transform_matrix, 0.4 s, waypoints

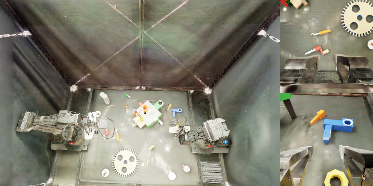R 142 -282 41, 84 8 -53, 10 -100 0, 47. L 2 254 274, 0 -29 -96, -100 0 0, 24. Camera -223 0 1250, 44 0 -90, 2 -100 1
right matrix: 0.529 0.095 0.843 0.142 0.047 -0.995 0.083 -0.282 0.847 -0.004 -0.531 0.041; gripper: 0.047
left matrix: 0.003 -1.000 -0.001 0.002 -0.957 -0.002 -0.291 0.254 0.291 0.002 -0.957 0.274; gripper: 0.024

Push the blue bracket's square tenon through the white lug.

right matrix: 0.530 0.100 0.842 0.155 0.052 -0.995 0.085 -0.287 0.847 -0.001 -0.532 0.032; gripper: 0.046
left matrix: 0.004 -1.000 -0.001 0.002 -0.957 -0.003 -0.289 0.254 0.289 0.002 -0.957 0.275
